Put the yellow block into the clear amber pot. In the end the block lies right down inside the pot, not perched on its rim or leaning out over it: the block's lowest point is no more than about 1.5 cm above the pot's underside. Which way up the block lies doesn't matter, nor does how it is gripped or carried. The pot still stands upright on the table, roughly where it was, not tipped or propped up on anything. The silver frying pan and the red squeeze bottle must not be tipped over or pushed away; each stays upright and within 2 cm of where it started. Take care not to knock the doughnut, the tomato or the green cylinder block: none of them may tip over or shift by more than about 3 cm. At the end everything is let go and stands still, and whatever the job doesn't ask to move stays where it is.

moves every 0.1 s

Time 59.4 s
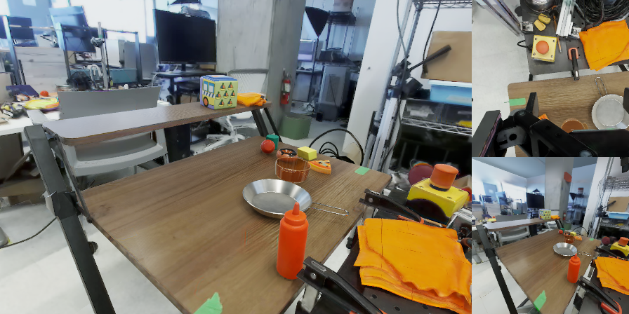C522 R579475371521596482430502429088e626395281

R498506506501504500474
R496511512501508500475
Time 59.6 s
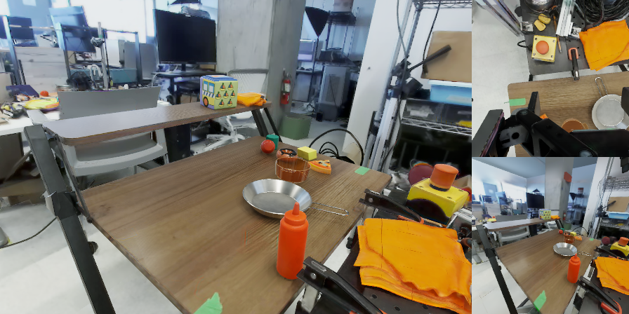C522 R579476371521596482429503429080e626395282

R493521523503514500478
R491529533504519501487
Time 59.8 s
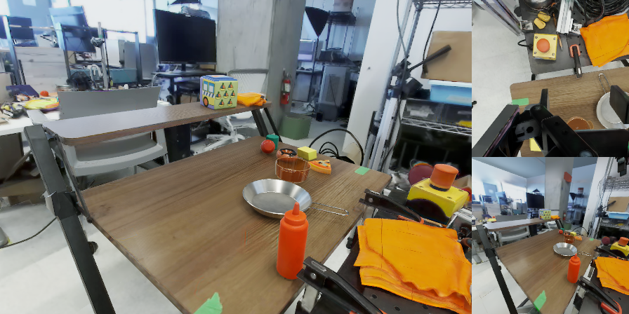C522 R578478374521596483425504434064e624394284

R491527531503518501500
R490528533503519501500
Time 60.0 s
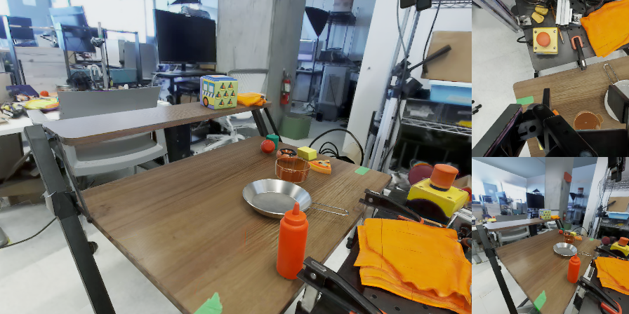C522 R577483378519597483420505440062e622394287

R489528535503521501500
R489521531503518501500
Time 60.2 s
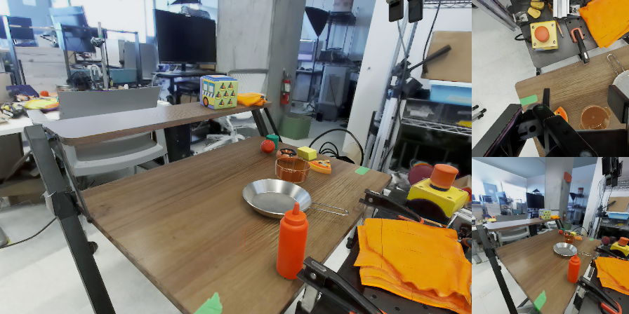C522 R576488382518597483415506448062e620395290

R488523534503519501500
R487525537504521501500
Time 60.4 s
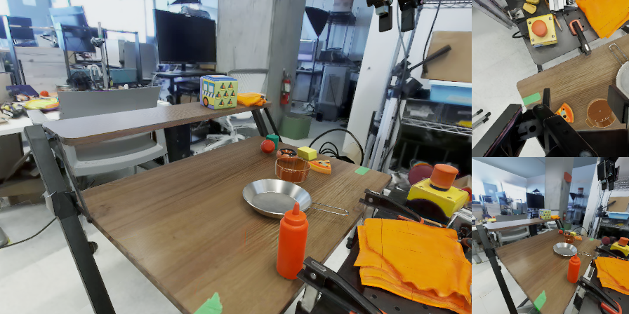C522 R575491385516597483411507455062e617395293

R488521533504519502500
R489524535504520501500
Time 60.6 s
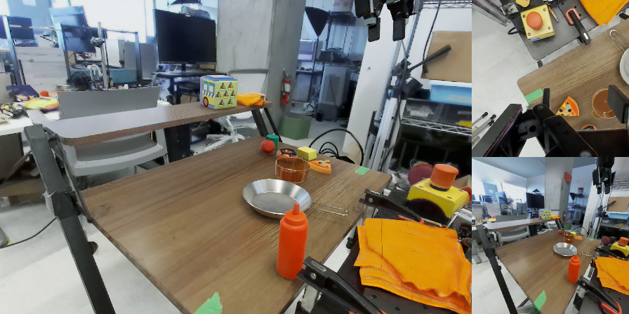C522 R574495389514597483407507464062e615396297

R488526537504521501500
R490522532503518501500
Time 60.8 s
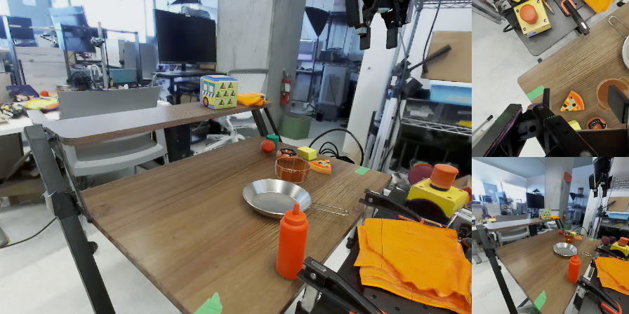C522 R573499393513598484404508472062e612396300

R489525534503519501500
R488527537504521501500
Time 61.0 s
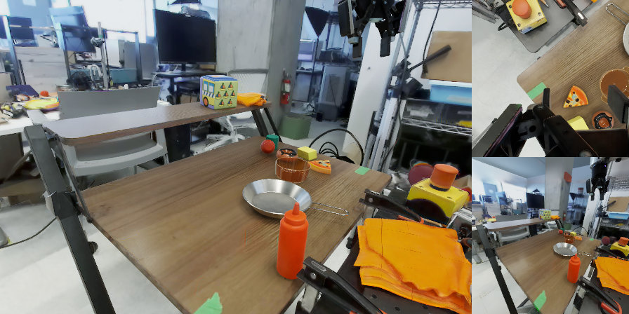C522 R572503397511598484402508481062e610397304

R489523533504519501500
R490526535504520501500
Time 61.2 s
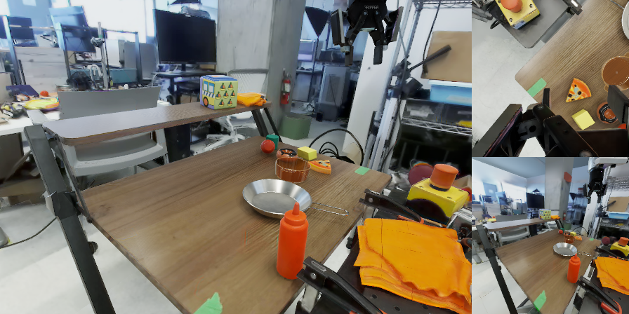C522 R571507401510598485401508490062e608399307

R489528536504521501500
R490524532504518501500
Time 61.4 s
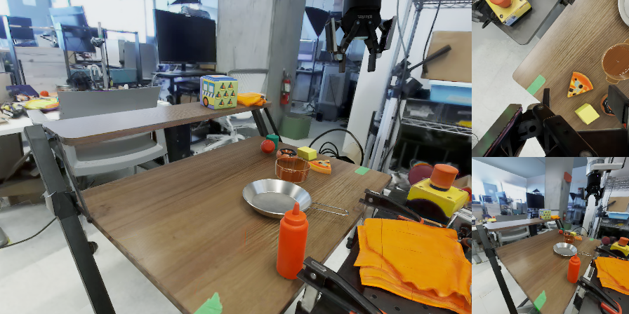C522 R570511405508599486400508499062e606400311

R490527534504519501500
R489529536504521501500
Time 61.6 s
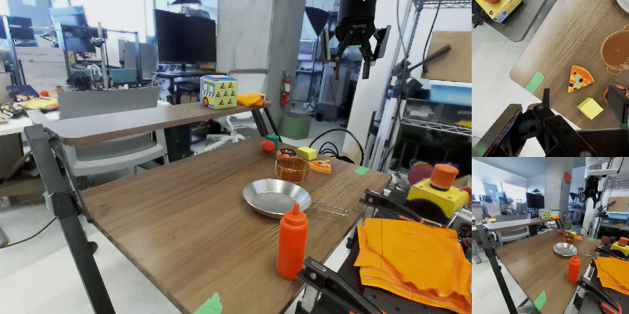C522 R569516408507599487401508508062e603402314

R491524532504518501500
R491528534504519501500
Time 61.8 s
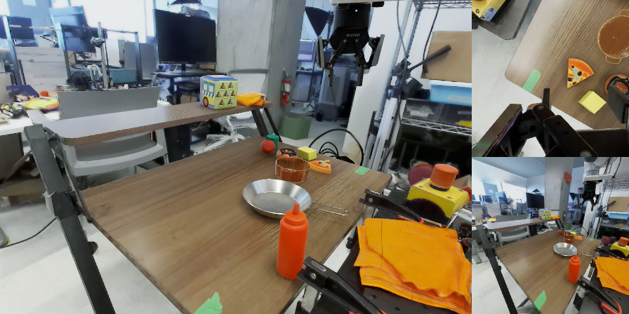C522 R568520412506599488402508517062e601404317

R490530536504521501500
R491526532503518501500
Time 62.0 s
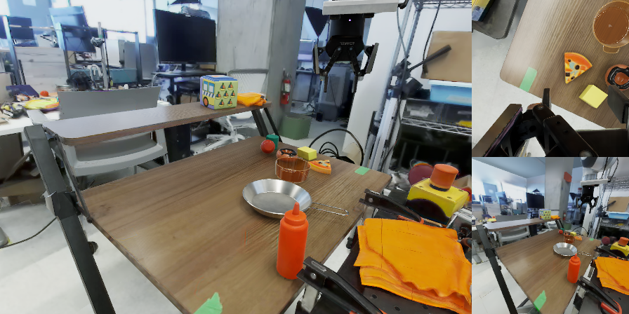C522 R567524416505599489404507526062e599406321

R491529533504519501500
R490532535504521500500
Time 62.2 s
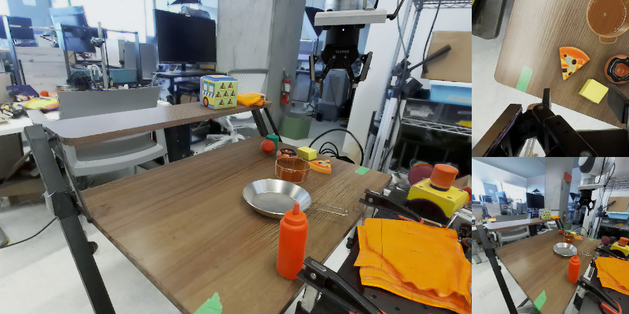C522 R566529419504599490406507534062e597409324

R491527531504518500500
R491530532504519500500
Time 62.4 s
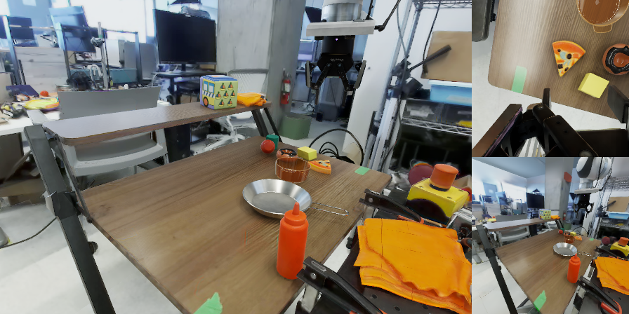C522 R565533422503600491410507542062e595412327

R491533534505520501500
R492527530504518501500
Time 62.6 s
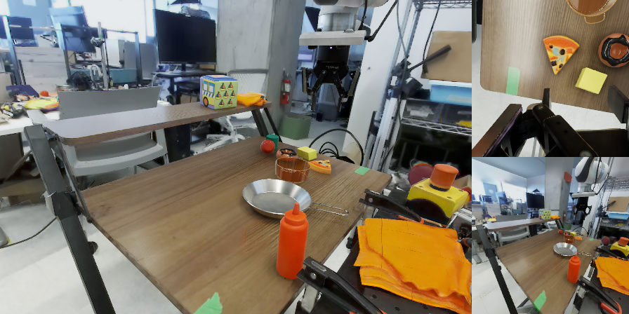C522 R564538426502600493414506550062e593414330

R493530530504519501500
R492530529504519501500
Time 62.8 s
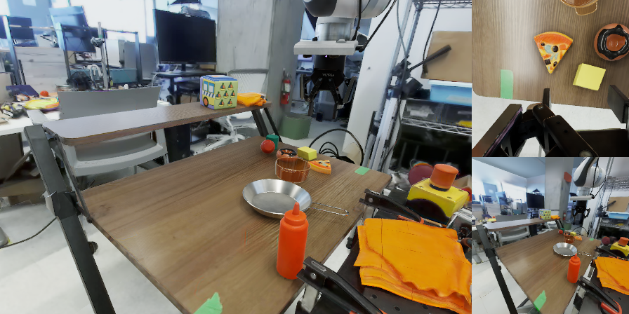C522 R563543428502600494418505557062e591417333

R492529529504518501500
R494520523503513500500
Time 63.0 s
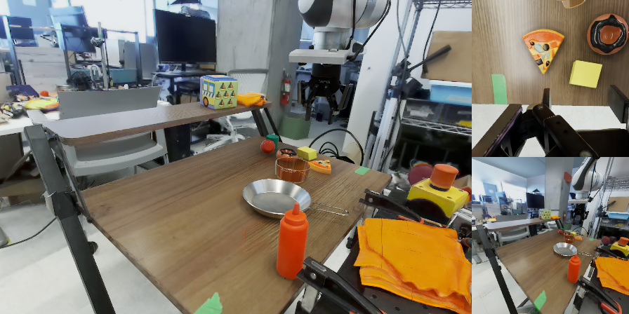C522 R562547431501600495423504564062e589420335

R495517521503511500500
R495514519503510501500
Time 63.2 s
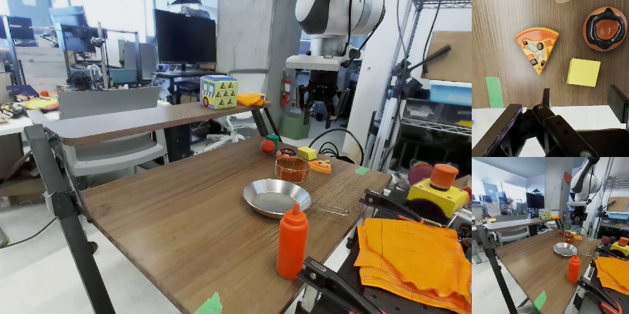C522 R562550433501600496426504567062e588423337

R495513518503510501500
R495512516503509501500
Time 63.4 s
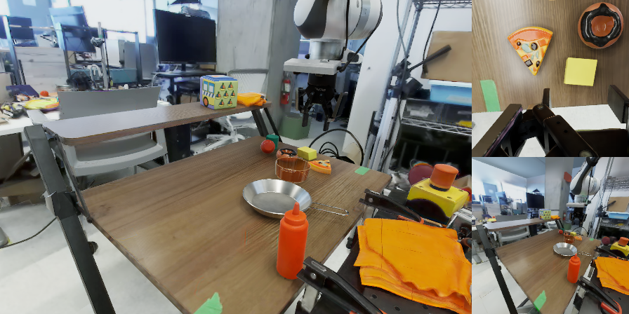C522 R562552434501600497429503570062e587424338

R496511515503508501500
R496509514503508501500
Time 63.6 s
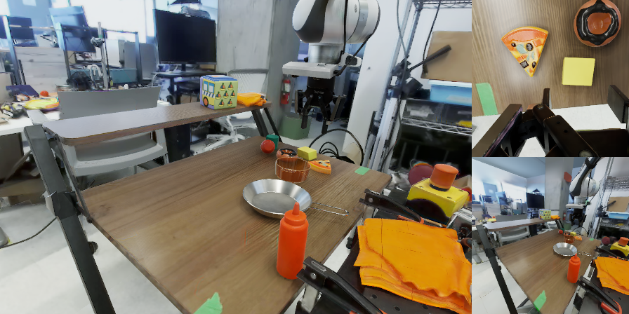C522 R561554435501600498431502572062e587426339

R496508513502507500500
R497506512502506500500
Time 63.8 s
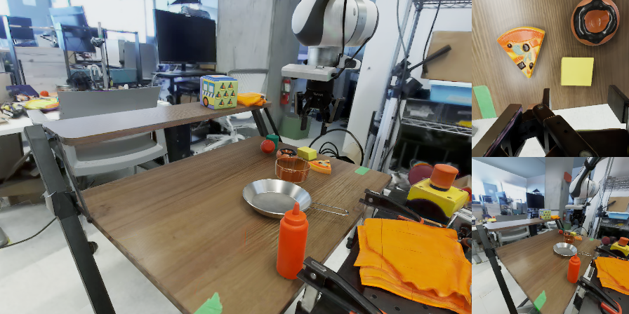C522 R561555436501600498433502574062e586427339

R497505512502505500500
R496504511502505501500
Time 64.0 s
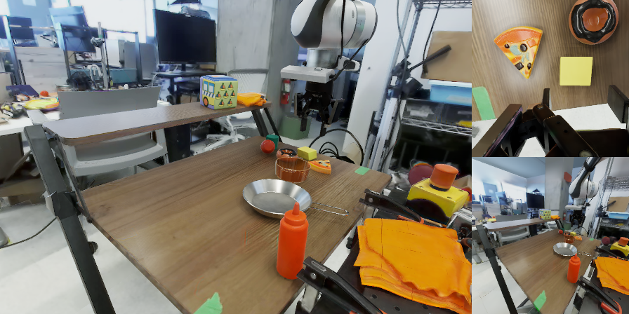C522 R561556436501600498434502575062e586427340

R497503510502504501500
R497502509502504501500
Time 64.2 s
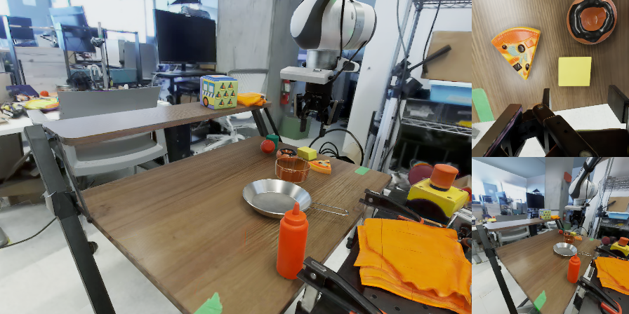C522 R561557437501600498435502576062e586428340

R497501509502503500500
R497500508502503500500
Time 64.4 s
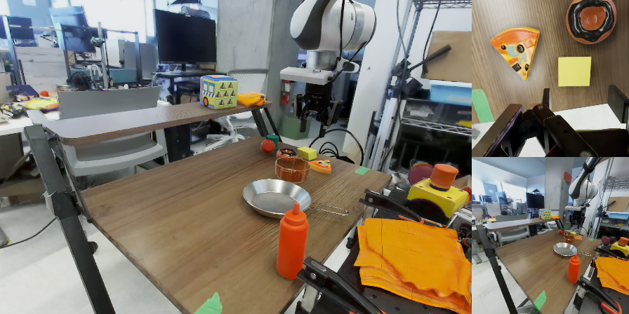C522 R561557437501600498435502576062e586428340

R497499508
R498499508
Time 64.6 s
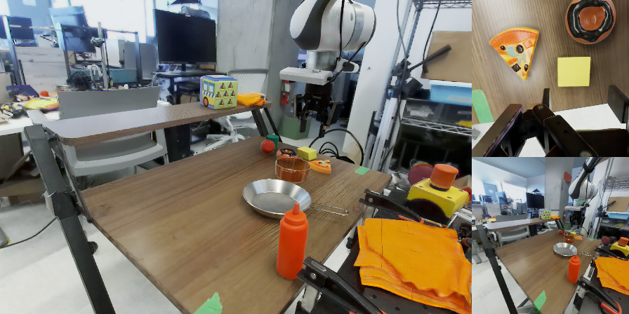C522 R561557437501600499435502576062e586428340

R498499508
R498499506
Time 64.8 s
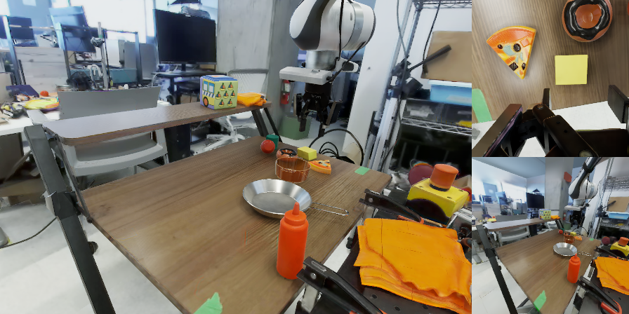C522 R561557438501600499436501577062e585428340

R498500504
R499500502
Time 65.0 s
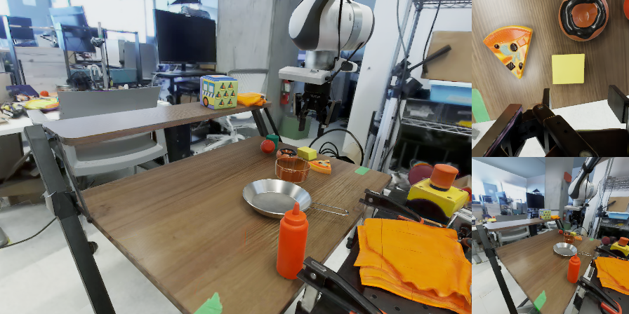C522 R561557439501600500437501577062e585429340

hold
hold
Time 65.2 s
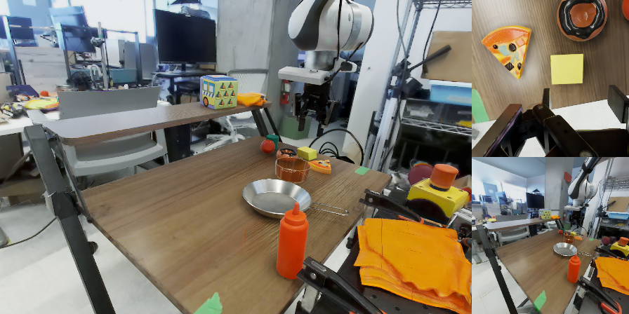C522 R561557439501600500437500577062e585429340

hold
R499505496
R498510492
R498518491
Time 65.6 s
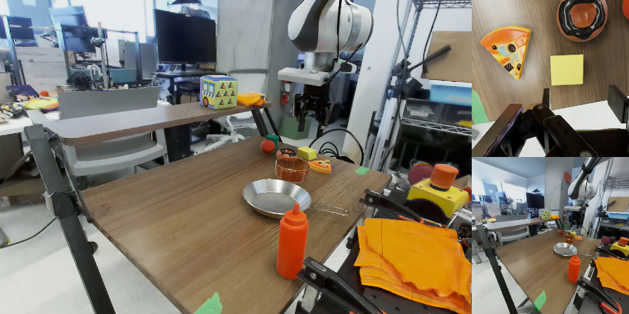C522 R560558439501600500437500578062e584430341

R499523490
R500520491
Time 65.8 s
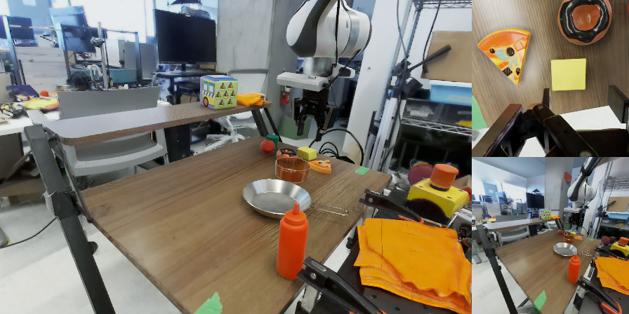C522 R560561438501600500437501578062e583431341

R501517491
R500514492
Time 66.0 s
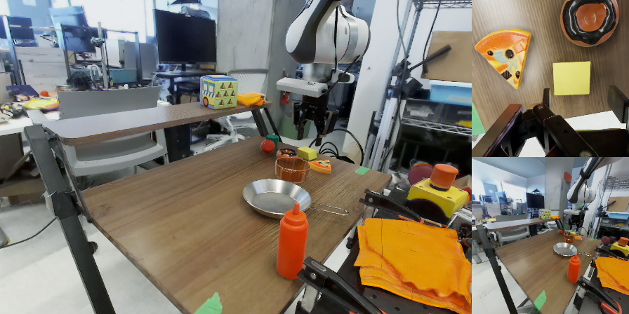C522 R560564438502600500437501578062e583432342

R500509493
R499506493
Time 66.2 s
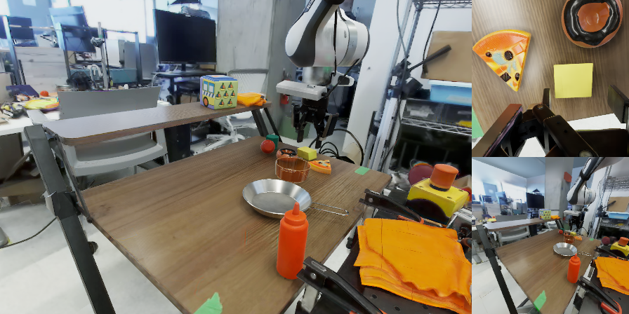C522 R560566438502600500437501578062e582433342

R499503493
R499501493
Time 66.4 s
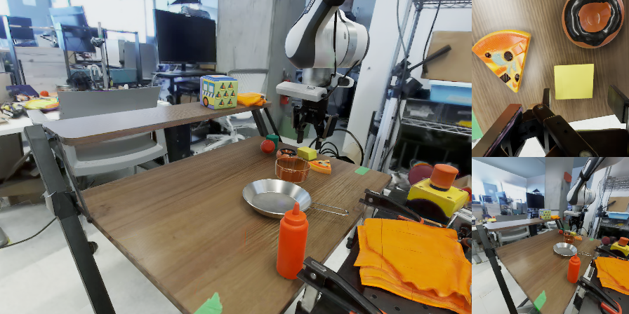C522 R560566437502600501437501578062e582433342

R499500494
R499500494
R499504495
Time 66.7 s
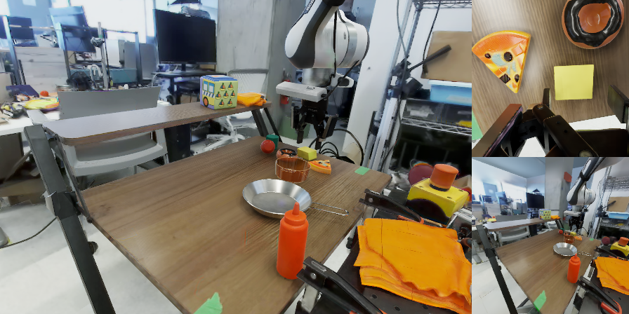C522 R560566437502600501437501578062e582433342

R499506496
R500508498
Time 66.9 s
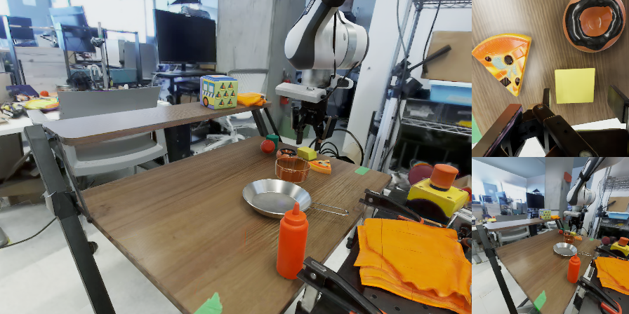C522 R560567437502600500437501578062e582434342

R501509499
R501510499
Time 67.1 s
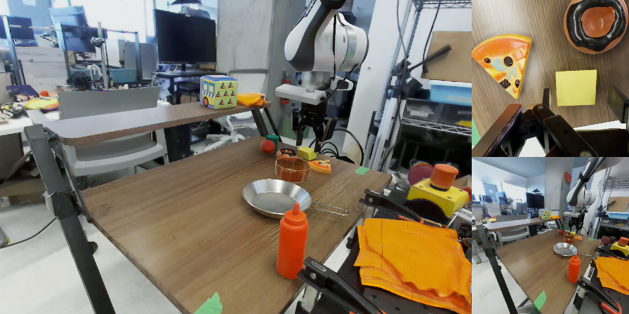C522 R560568437502600500437501578062e582434343

R501508498
R501506497
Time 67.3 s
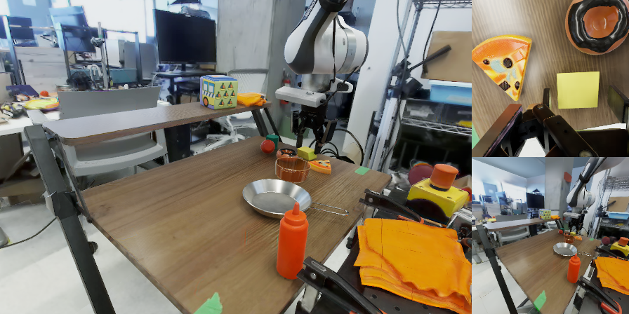C522 R560569436502600500437501578062e582435343

R501503498
R501501498
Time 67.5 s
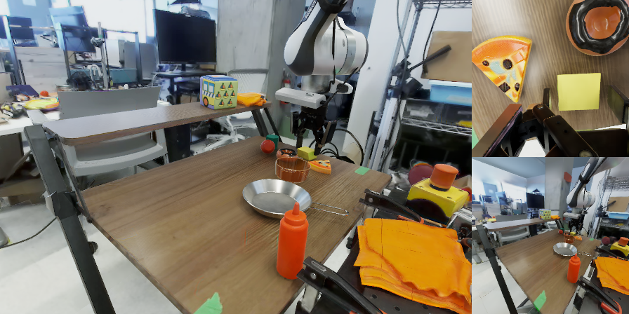C522 R560570436502600500437501578062e582435343

R501500499499499501460
R501500499499499501460
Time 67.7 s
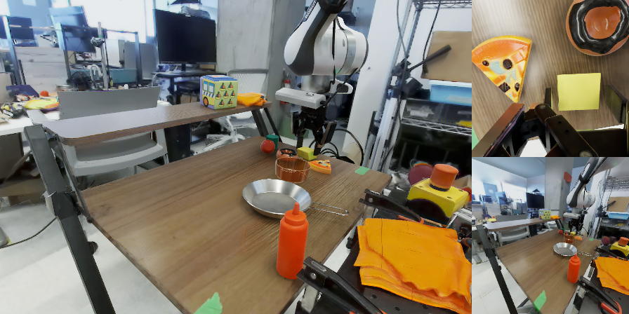C522 R560570436502600500437501578054e582435343

R501500499499499501460
R501500499500499501460
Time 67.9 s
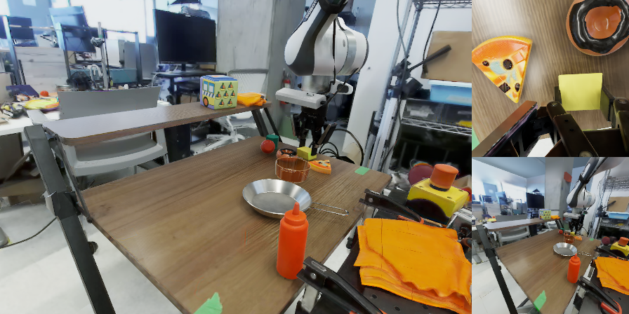C522 R560570436501600500437501578041e582435343

R501500499500499501460
R501500499500499501460
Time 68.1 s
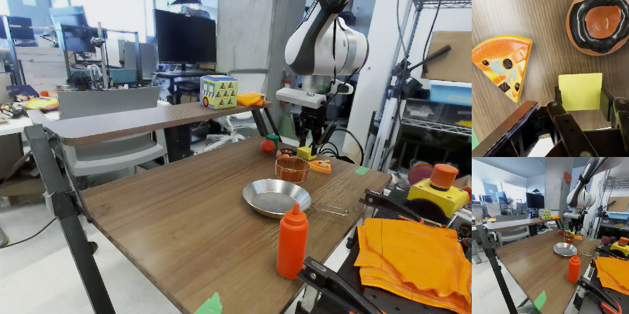C522 R560570436501600500437501578041e582435344

R501500499500499501460
R500500498
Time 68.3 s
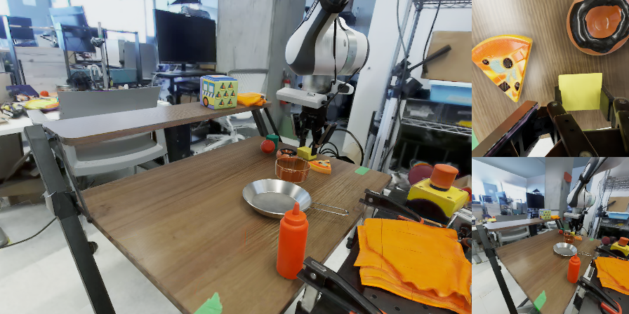C522 R560570436500600500437500577041e583435344

hold
hold
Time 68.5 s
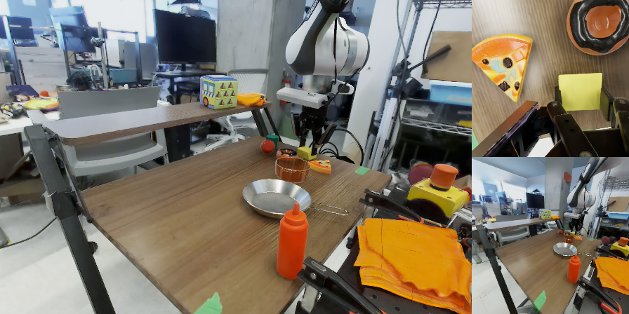C522 R560570436500600500436500577041e583435344

hold
hold
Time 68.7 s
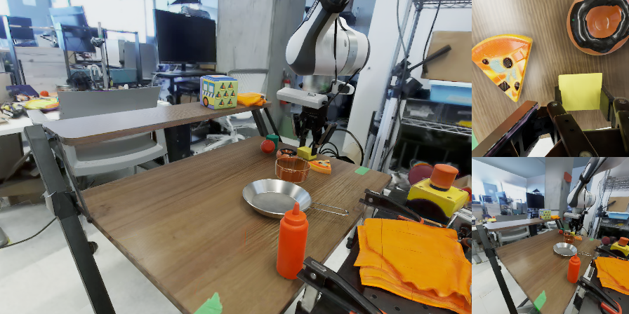C522 R560570436500600500436500577041e583435344

hold
hold
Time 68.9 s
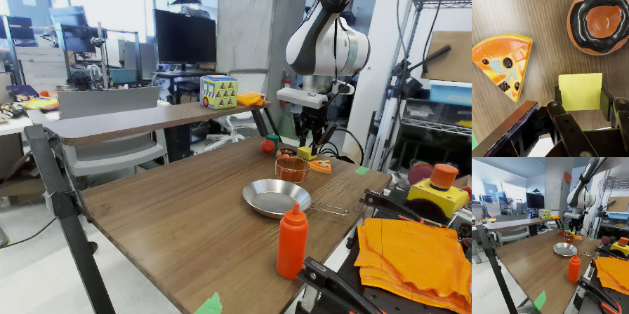C522 R560570436500600501436500577041e583435344

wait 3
R500490498
R500481498
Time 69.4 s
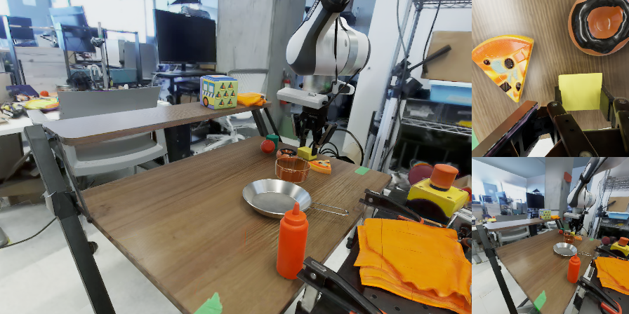C522 R560570436500600500437500577041e583434343

R498471496499495499490
R497462495499489499490
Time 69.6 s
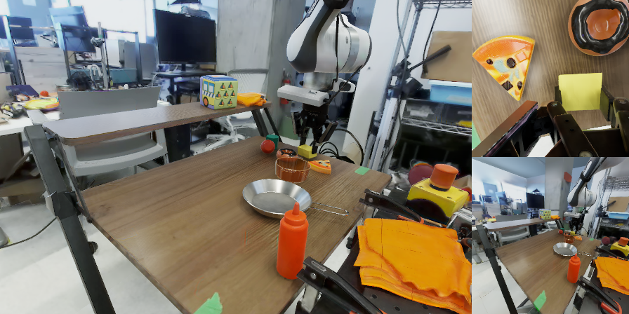C522 R560567436499600501435499576041e584433342

R495459490499482499490
R496458485499477498490
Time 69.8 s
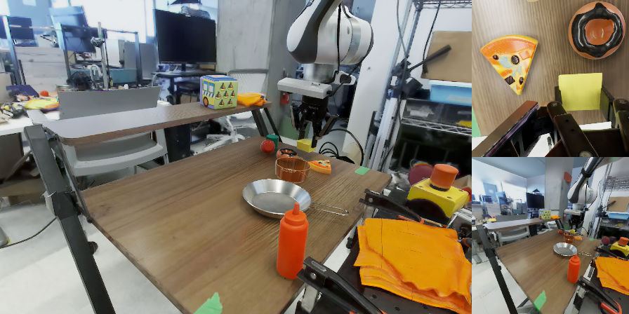C522 R558563435499600501428499570041e584429341

R494463479499474498490
R493467474499472498490
